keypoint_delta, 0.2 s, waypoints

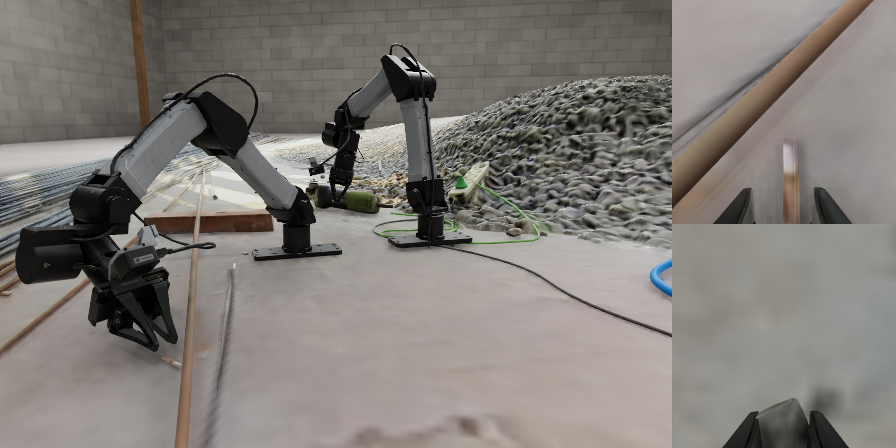R 1 231 1403, -21 98 0, 9 2 100, 20. L -229 276 580, 68 49 -54, -62 2 -78, 24. Camera 304, 0 21 98, 100 1 0

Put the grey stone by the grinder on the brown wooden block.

R500500500500500504500500495 L508514489496501497502501504
